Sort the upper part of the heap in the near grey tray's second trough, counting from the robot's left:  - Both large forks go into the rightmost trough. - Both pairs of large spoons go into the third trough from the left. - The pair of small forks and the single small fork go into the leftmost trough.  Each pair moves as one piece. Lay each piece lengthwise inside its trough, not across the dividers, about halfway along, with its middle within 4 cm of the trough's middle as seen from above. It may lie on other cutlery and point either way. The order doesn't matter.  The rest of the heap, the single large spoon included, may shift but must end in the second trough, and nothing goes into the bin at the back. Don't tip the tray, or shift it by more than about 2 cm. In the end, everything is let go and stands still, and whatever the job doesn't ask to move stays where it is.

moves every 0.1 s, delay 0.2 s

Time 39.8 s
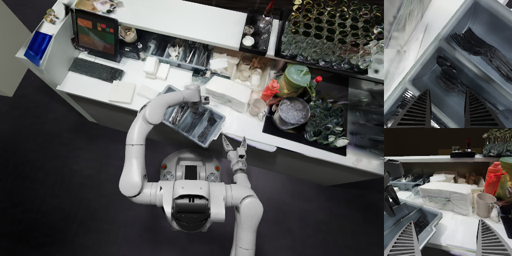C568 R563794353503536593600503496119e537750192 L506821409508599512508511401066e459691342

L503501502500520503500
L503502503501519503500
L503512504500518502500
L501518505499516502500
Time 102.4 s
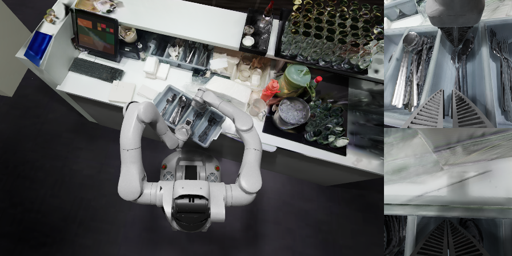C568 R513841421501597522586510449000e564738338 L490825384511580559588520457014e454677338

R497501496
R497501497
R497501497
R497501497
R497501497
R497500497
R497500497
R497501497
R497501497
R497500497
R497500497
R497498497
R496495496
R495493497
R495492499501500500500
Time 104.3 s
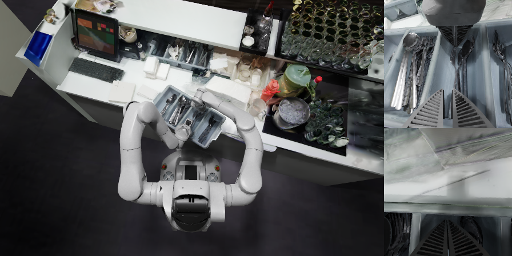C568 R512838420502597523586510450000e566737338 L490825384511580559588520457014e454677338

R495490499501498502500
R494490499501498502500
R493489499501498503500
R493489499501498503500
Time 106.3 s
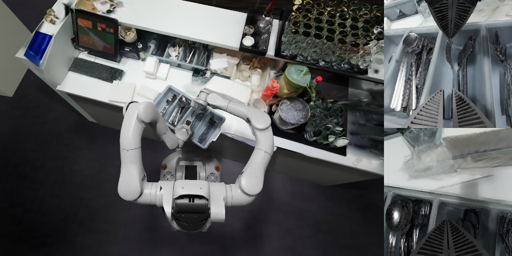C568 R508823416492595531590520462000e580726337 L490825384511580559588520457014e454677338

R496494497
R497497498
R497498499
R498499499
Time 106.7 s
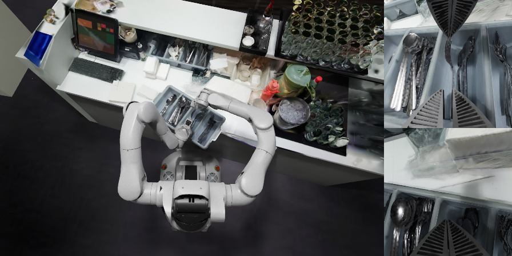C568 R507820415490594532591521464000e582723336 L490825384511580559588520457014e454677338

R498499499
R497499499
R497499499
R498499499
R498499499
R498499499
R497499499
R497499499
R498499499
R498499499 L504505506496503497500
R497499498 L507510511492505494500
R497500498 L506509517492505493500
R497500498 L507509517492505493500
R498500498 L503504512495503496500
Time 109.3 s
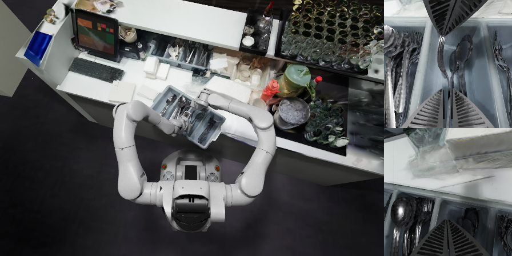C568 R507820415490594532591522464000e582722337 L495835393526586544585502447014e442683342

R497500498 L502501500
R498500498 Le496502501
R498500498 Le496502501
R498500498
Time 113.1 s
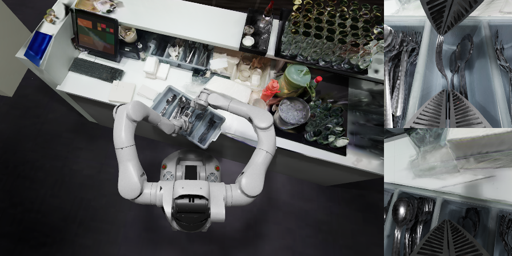C568 R507820415490594532591522465000e582722337 L496836393525586544585502447004e441684343

R503496505
R502496505
R502497505
R501497504
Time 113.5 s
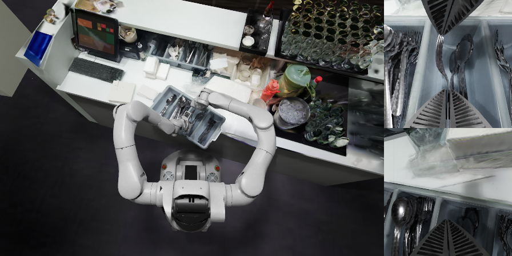C568 R507820415489595531591522465000e582722337 L496836393526586544585502447004e441684343

R501497504
R501497504
R501497504
R501497504
R501497504
R501498503
hold
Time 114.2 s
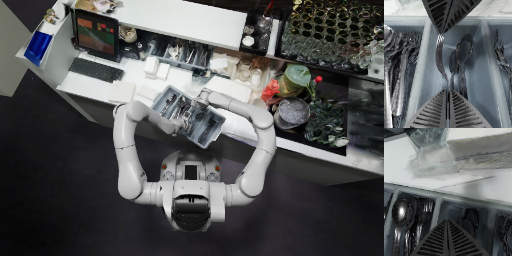C568 R507819416489594531591522465000e582721337 L496836393526586544585502447004e441684343

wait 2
R509488505501498499500
R518476508502496498500
R522472510503496497500
R528479506503496497500
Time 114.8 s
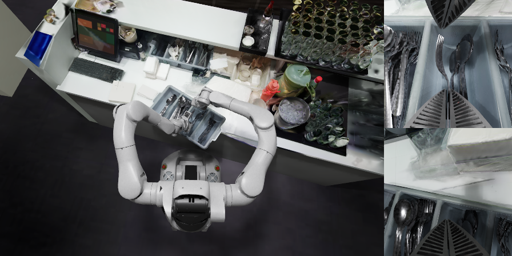C568 R509816417489594532592522467000e583720336 L496836393526586544585502447004e441684343

R534485503502495497500
R535489501502496497500
R534491500502497497500
R536494498501497497500
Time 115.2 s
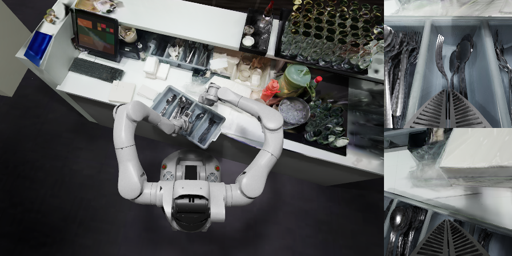C568 R520808419491594534595519473000e590715333 L496836393526586544585502447004e441684343

R536495499501497497500 Le494502501
R536496499502497497500 Le493503501
R536496498502496497500e519488485
R535496497501497498500e517487485
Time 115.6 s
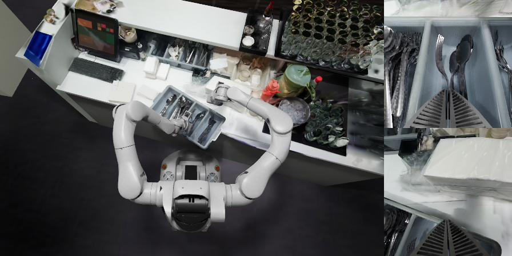C568 R534805418494593536596515478000e597712328 L496836394525586544585502447004e441684343

R534490500502497498500 L501498501
R536492499502497497500 L501495501
R535495498501497497500 L501493502
R534496498501497497500 L502490503498500500497
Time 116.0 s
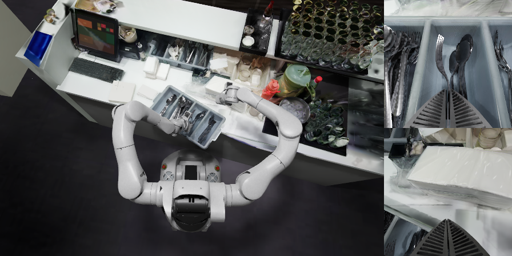C568 R549803417496592538598511483000e604708322 L496836393525586544585502447004e440684343

R537496498501497497500 L502489502496500501497
R536496497501497498500 L502488505496501502497
R536495498501497498500 L503486506495501503497
R537495498501497497500e512496484 L503483506493501503497
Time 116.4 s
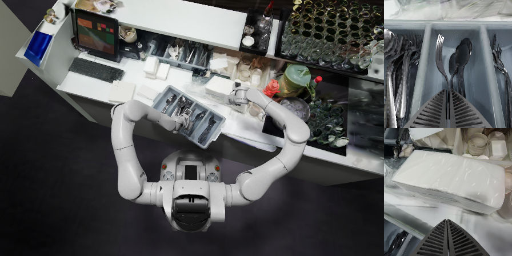C568 R564801416498592540599507489000e610707315 L496832394524589540584501446004e440680341

R536496497501497497500 L503483506492502503497e506489495
R532494499502498498500 L503485505492502504497
R528496498501498498500 L502489503492501503497
R524498497 L503491502494501502497
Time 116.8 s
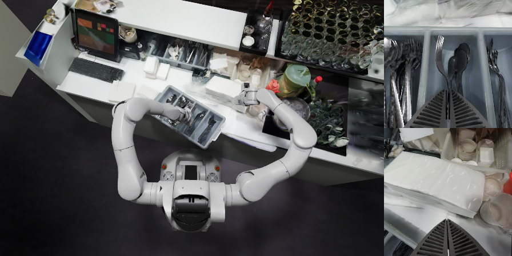C568 R576799415500591541600503493000e613707310 L497827396521593531583500444004e443676339

R519499498500499499500 L503493502495501502497
R516499498501499499500 L503494501496501502497
R512500498 L503496500497501501497
R506501498 L504496499495501501497
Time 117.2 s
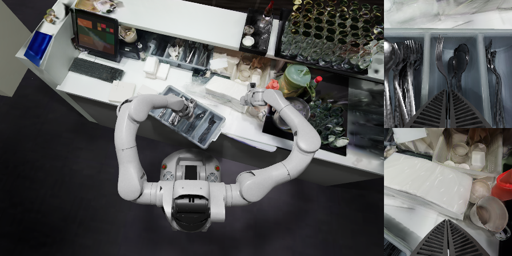C568 R585798415501591542600501496000e616707307 L498823397517596523582499443004e447676338

R502502498 L504494500494501502497
R501502498 L504494500495501502497
R501502498 L504496499495501501497
R501502499 L504496499495501501497
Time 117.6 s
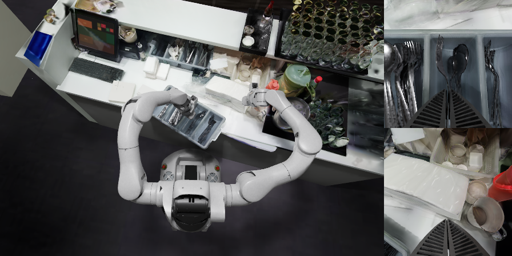C568 R587797415501590543600501496000e616707305 L498821398514598516582498442004e451677338

R501502499 L504495499495501501497
R501502498 L504496499496501501497
R501502498 L502499500
R501502499
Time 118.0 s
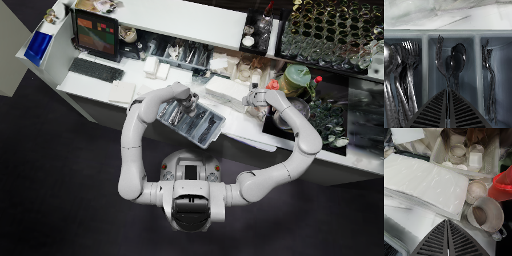C568 R587797414501590543600501496000e616707305 L499818398513599509581495442004e456680339

R501502499 L502500499
R501502498
R501502498
R501502499
R501502499
R501502498
R501503498
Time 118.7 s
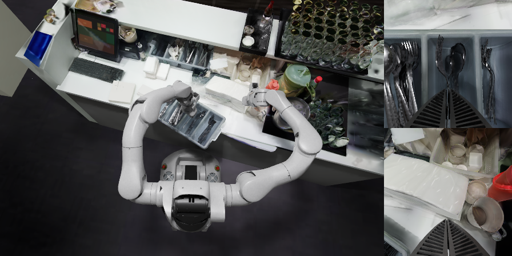C568 R587797415501590543600501496000e616707305 L499819398512599509581495442004e457680339

R500503498
R500502498
R500502498
R501502498
R501502498 L512501492500501501497
R500502498 L525501484499502502497
R500503498 L528501482
R500503498 L527502483499502502497
R500502498 L529502482500502503497
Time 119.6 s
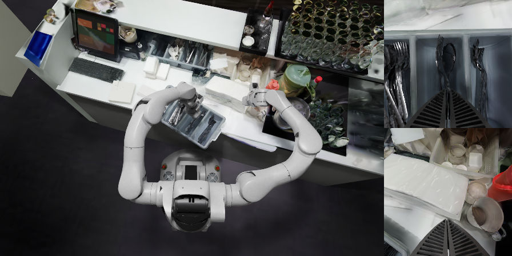C568 R587797415501590543600501496000e616707305 L506818394511599508580496440004e461681337

R501502498 L527502482500502503497e508508501
R500503498 L526502483499502502497e504512503
R500503498 L524506482498501502497
R501502499 L525505482
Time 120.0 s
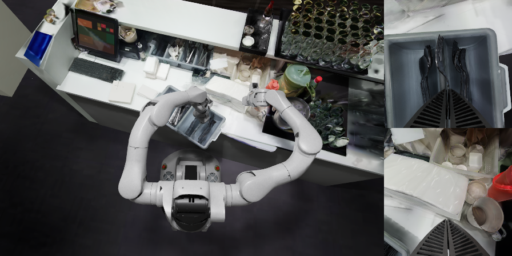C568 R587797415501590543600501496000e616707305 L518818386508599508578499437004e467683336

R501502499 L522515484499502502497e508520503
R500503498 L518523489e504529508
R500503498 L510529488
R500502498 L505524492
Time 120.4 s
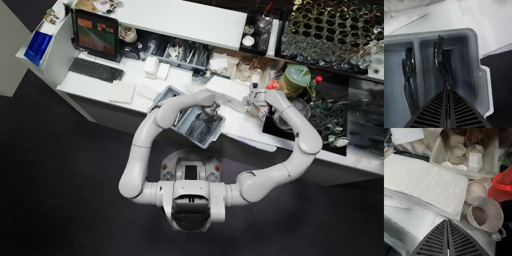C568 R587797415501590543600501496000e616707305 L527822380506600507577500436004e471688336

R500502498 L502519499
R500503498 L500517502e493521508
R500503498 L501514501e491521508
R500502498 L495515498
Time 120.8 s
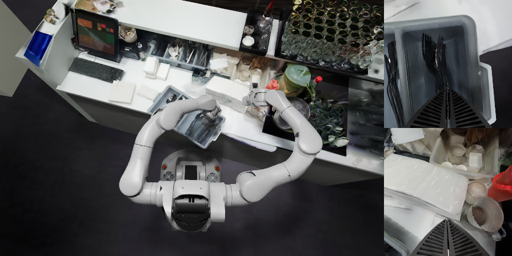C568 R587797415501590543600501496000e616707305 L530830378506600506576500435004e472696337

R500502498 L496510499
R500503498 L498507501
R500503498 L499506502e497512503
R500502498 L499507502e496512503
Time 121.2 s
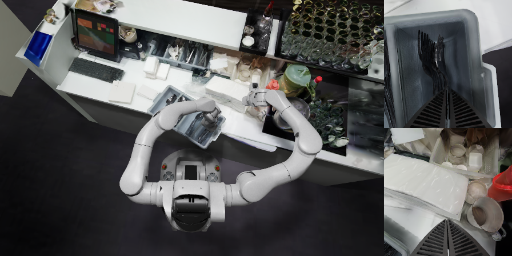C568 R587797415501590543600501496000e616707305 L530835377506600506576499435004e470701340

R501502498 L496509499
R501502499 L497506500
R501503499 L498503501
R500503498 L498501502
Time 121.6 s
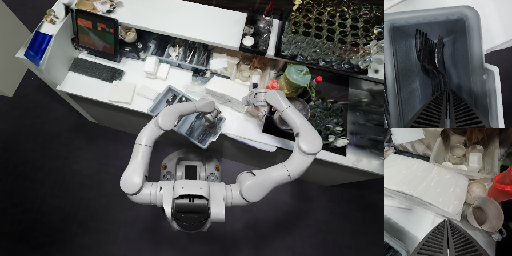C568 R587797415501590543600501496000e616707305 L530837377506600506576499435004e470704340

R500502498 L498501502
R500502498 L498501502
R500503498 L499500502
R500503498 L499500502
R501502498
R501502498
R501502499
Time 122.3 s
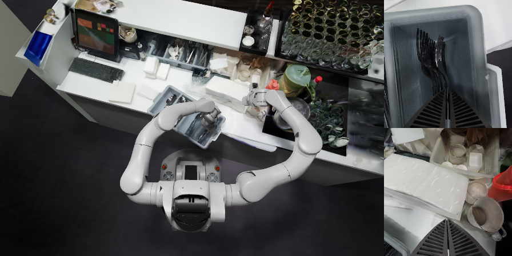C568 R587797415501590543600501496000e616707305 L530837378506600506576499436004e470704340

R501502499
R501503498
R500503498
R500502498
R500502498 L499500500500500501514
R500503498 L499500500500500501511
R500503498 L500501498500500500508
R500502498 L500501498
R501502498
R501503498
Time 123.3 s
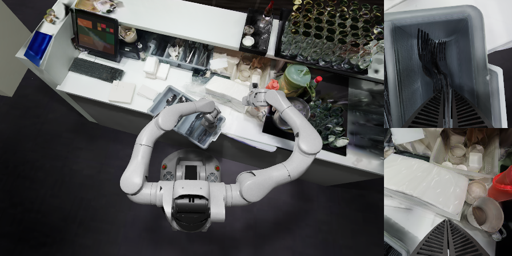C568 R587797415501590543600501496000e616707305 L529837378505600506577500436013e470704340

R500503498 L500478500
R501502499 L500456500
R501502498 L492448508
R501503498 L482452513500499499500e473475504
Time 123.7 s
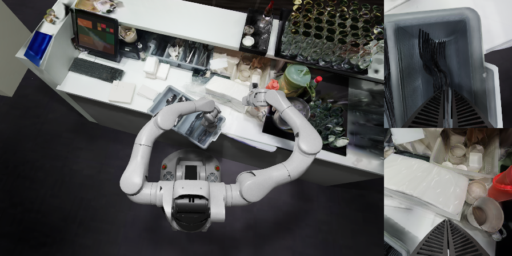C568 R587797415501590543600501496000e616707305 L529832377505600506577500436013e468701341

R500503498 L475470518499497497500e464487508
R500502498 L469490520499496496500
R501502498 L469498519499496495500
R501502499 L471498518499496495500
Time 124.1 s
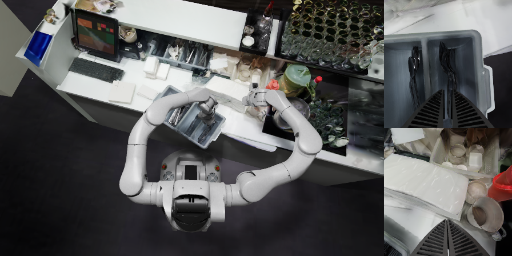C568 R587797415501590543600501496000e616707305 L523817384508600506579498438013e458693342

R501502499 L469499518499496496500
R501502498 L470500517499496496500
R500503498 L470500518499496496500
R500503498 L470500518498496495500
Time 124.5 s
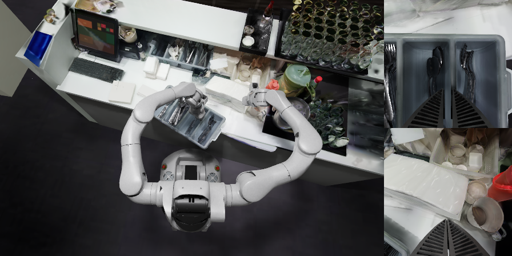C568 R587797415501590543600501496000e616707305 L511816393514599506582492443013e446693345

R500502498 L470500519498496495500
R500502498 L469500519499496496500
R501502499 L470500519499496496500
R501502499 L470500519499496496500
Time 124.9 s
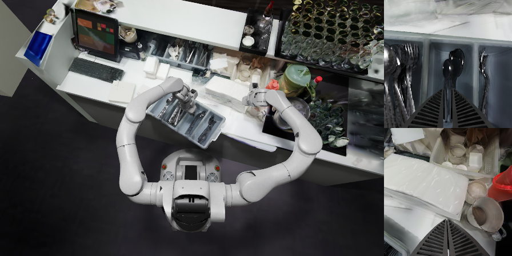C568 R587797415501590543600501496000e616707305 L499816401520598505584486447013e437695346

R500503498 L470500518499496496500
R500503498 L471500518499496496500
R500502498 L474500516499496496500
R500502498 L483500510499497497500
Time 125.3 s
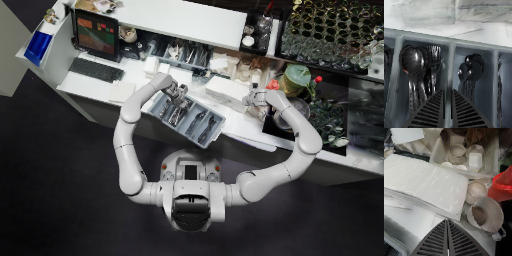C568 R587797415501590543600501496000e616707305 L488816410525597506585481452013e432696346

R500503498 L486502508e507499501
R500503498 L487504507499498499500e510499501
R500502498 L492499512501498498500
R501502498 L493500510
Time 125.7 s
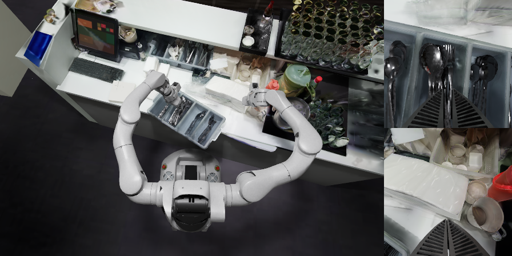C568 R587797415501590543600501496000e616707305 L479818414528596505587477456013e432698346

R501502499 L493502507
R500502499 L495502505500499499500
R501503498 L497502504
R500503498 L496502504e509501501
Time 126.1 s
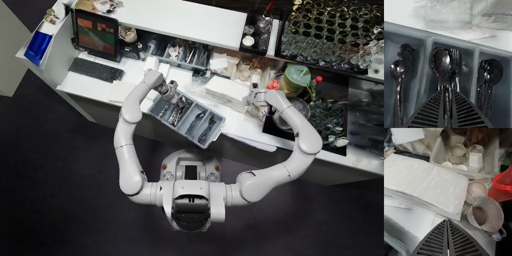C568 R587797415501590543600501496000e616707305 L476818417530595506587475457013e434698346

R500502498 L497502504500500499500e509500501
R500502498 L501496507
R500503498 L499499505
R501503498 L500500503
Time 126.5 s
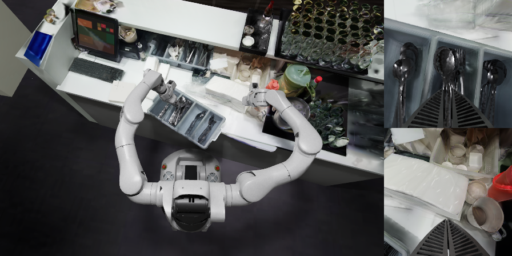C568 R587797415501590543600501496000e616707305 L474819418531595505587474458013e436699346

R501502498
R501502499
R501502499
R501502498
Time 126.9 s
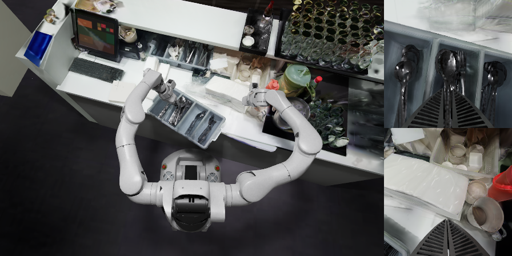C568 R587797415501590543600501496000e616707305 L474819419531595506587474458013e436699346

R500503498
R500503498
R500502498
R500502498
R501502499
R501502499
R501503498
R500503498
R500502498
R500502498 L495501489502499503513
R500503498 L492503480504499506513
R500503498 L491499478505499505507e451483486
R500502498 L495497488503499502500
R500502498 L497497491502499501500
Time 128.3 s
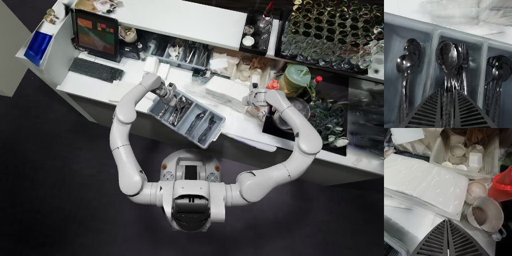C568 R587797415501590543600501496000e616707305 L472821414525596510589481457024e427696345

R500502499 L496499490502499503500
R501502499 L496499489502499503500
R501503498 L498499492
R500503498 L498499493502499501500
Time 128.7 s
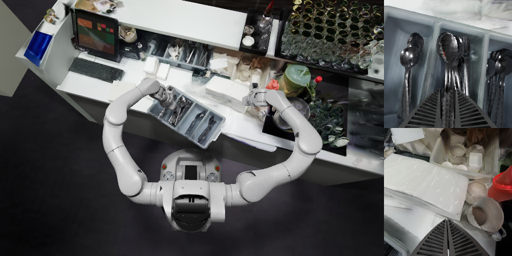C568 R587797415501590543600501496000e616707305 L470821410521597513590486458025e418693342

R500502498 L498499494
R500502498 L499498494501499501500
R500502498 L499499494
R501502498 L499499494501500501500
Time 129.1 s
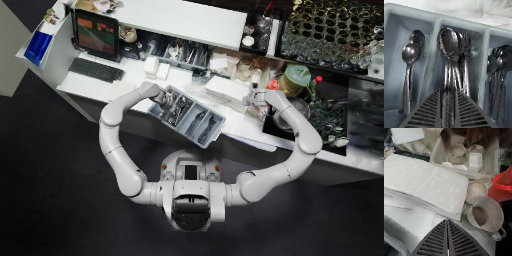C568 R587797415501590543600501496000e616707305 L469821408519597516590489458025e414692340

R501503499 L499499495
R501502499 L501498497
R501502499
R501502499
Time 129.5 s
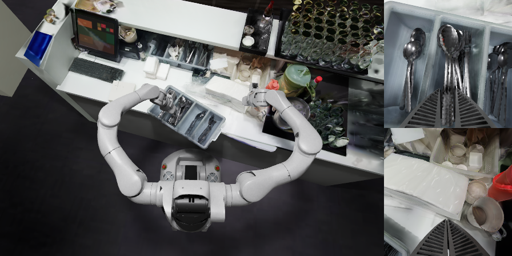C568 R587797414501590543600501496000e616707305 L468821406518597517590491458025e412691340

R501502499
R501502499
hold
hold
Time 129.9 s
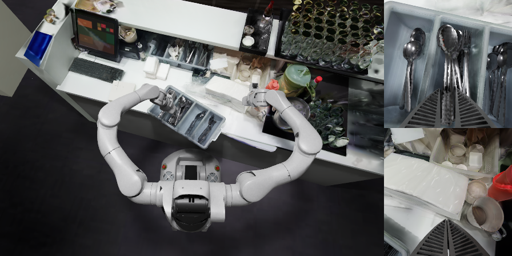C568 R587798414501590543600501496000e616707305 L468821406518597517590491458025e412691340

hold
L500504501
L501508501
L501509502
L501508502
L500508502
L500507501
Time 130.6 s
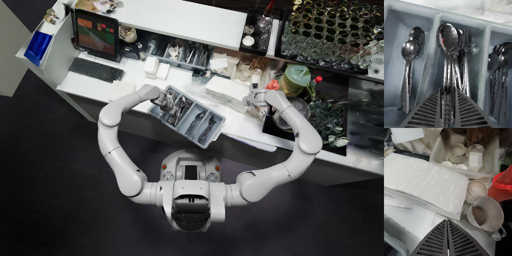C568 R587798414501590543600501496000e616707305 L469823406518597517591491459025e413692340

L500507501
L501507502
L500505502
L500502501
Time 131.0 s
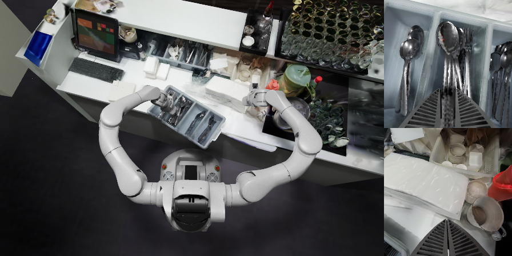C568 R587798414501590543600501496000e616707305 L469826406518597517591491459025e414693341

hold
hold
hold
hold
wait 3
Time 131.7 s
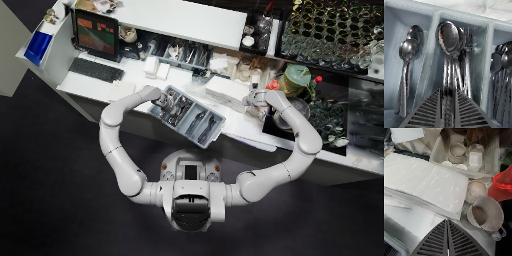C568 R587798414501590543600501496000e616707305 L469826407518597517590491458025e414694341

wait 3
L500501500
L500502500
hold
hold
